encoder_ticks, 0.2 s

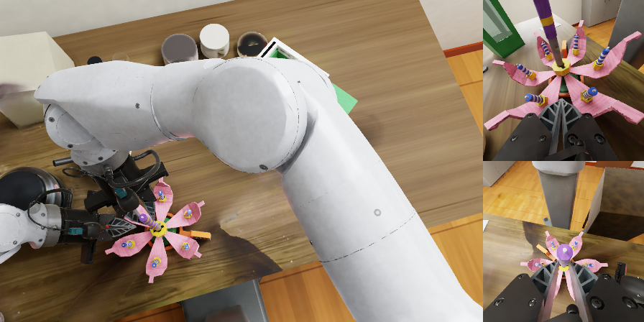R joints 5 -104 -43 -60 47 -50 77, 274 77 161, -55 -12 -83, -21 98 1, 12. L joints 19 -36 37 -83 -28 -33 -29, 292 137 29, -12 -74 -66, -93 32 -19, 0. Camera 142 -34 870, 26 -11 -96, -27 -96 4
2110,865,1555,1369,2581,1481,2919,12,2264,1637,2472,1109,1734,1676,1724,0

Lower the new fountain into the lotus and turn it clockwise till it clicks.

2100,872,1568,1366,2563,1491,2923,0,2264,1637,2472,1109,1734,1676,1724,0
